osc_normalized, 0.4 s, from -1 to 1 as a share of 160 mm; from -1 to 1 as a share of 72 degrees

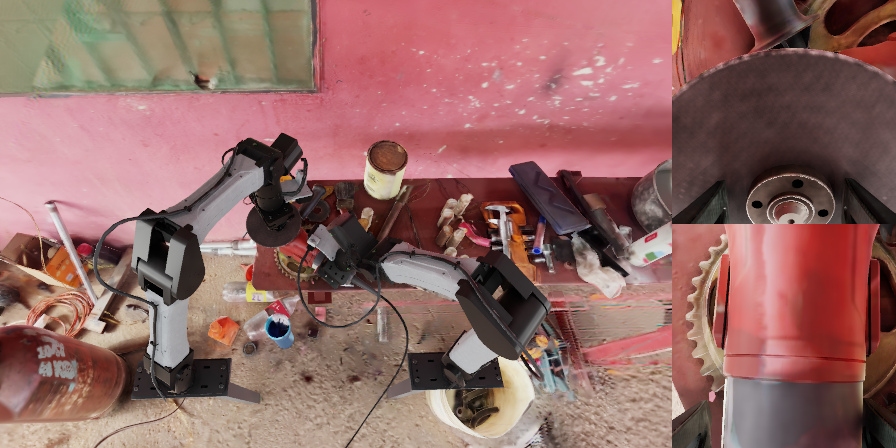R 255 -17 53, 28 50 -82, 86 -51 -1, 73. L 350 107 107, 3 3 -100, -86 -52 -4, 55. Camera -90 -17 914, 46 -3 -89, -3 -100 2

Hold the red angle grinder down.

[0.015, 0.002, 0.003, -0.002, -0.006, -0.004, 0.70, 0.002, -0.002, 0.000, 0.000, 0.000, 0.000, -0.11]
